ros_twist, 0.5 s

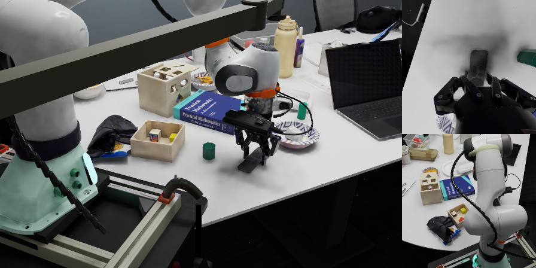R 451 -311 9, -2 0 -100, 21 98 -1, 56. Camera -514 -541 666, 80 33 -50, 39 -92 0

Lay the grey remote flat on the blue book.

twist: {linear: {x: -0.003, y: 0.004, z: 0.010}, angular: {x: 0.01, y: 0.01, z: 0.00}}
gripper: {position: 0.004}
